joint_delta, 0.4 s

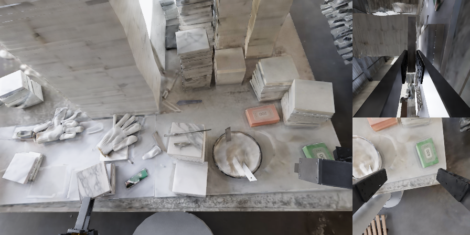R joints 120 -71 -82 -115 22 131 2, 392 -428 142, 26 1 -97, -2 -100 -1, 94. L joints -31 -115 118 -90 1 -53 126, 229 202 56, 100 7 -1, -1 0 -100, 14. Camera 248 -172 696, 41 20 -89, 16 -98 -15

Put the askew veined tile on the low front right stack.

L483505491530495482494486
